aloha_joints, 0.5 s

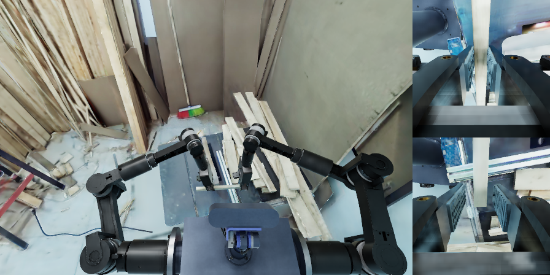R joints 8 81 -72 98 94 -31, 370 -78 216, -1 0 -100, 100 7 -1, 33. L joints -11 69 -85 77 -85 22, 361 72 220, 1 -17 -99, 100 7 0, 14. Camera -127 66 1237, 62 3 -78, 1 -100 -3
[-0.189, 1.197, -1.487, 1.342, -1.492, 0.379, 0.17, 0.147, 1.419, -1.252, 1.709, 1.638, -0.540, 0.40]

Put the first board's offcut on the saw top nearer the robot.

[-0.179, 0.834, -1.664, 1.346, -1.521, 0.474, 0.00, 0.206, 1.161, -1.396, 1.749, 1.679, -0.397, 0.54]
